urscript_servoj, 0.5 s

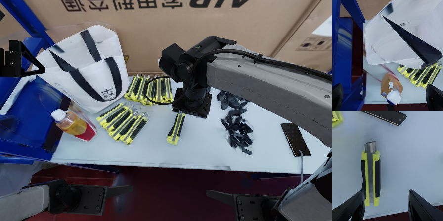R joints 44 112 95 -72 3 56, 275 -57 114, 4 -3 -100, -21 -98 2, 53. L joints 13 78 97 -83 7 11, 279 353 308, 45 -2 -89, 0 -100 2, 98. Camera 65 0 556, 44 4 -90, 5 -100 -2
servoj([0.7623, 1.9569, 1.6545, -1.2607, 0.0501, 0.9742]) # right
rq_move(118) # right
servoj([0.2234, 1.3589, 1.6958, -1.4509, 0.1145, 0.1921]) # left
rq_move(0) # left

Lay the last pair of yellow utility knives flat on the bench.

servoj([0.7911, 2.0653, 1.6644, -1.1744, -0.0053, 1.0674]) # right
rq_move(123) # right
